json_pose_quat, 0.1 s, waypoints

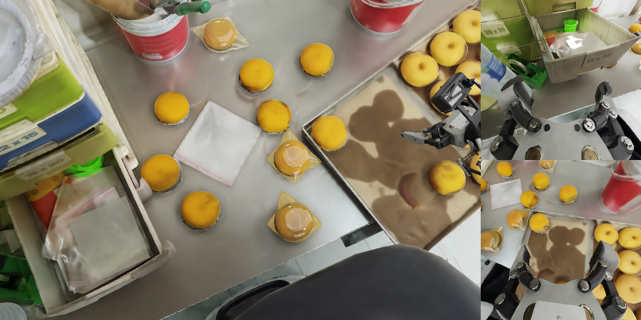R 359 -455 167, 75 30 -59, 37 -93 0, 120. L 252 339 185, 92 -28 -28, -30 -96 -2, 120. Camera 197 23 1001, 26 -12 -96, -42 -91 0
{"right": {"position": [0.359, -0.455, 0.167], "rotation": [0.086, -0.876, -0.170, -0.444], "gripper": 0.120}, "left": {"position": [0.252, 0.339, 0.185], "rotation": [0.083, 0.791, -0.125, 0.594], "gripper": 0.120}}

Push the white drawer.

{"left": {"position": [0.249, 0.328, 0.182], "gripper": 0.094}}
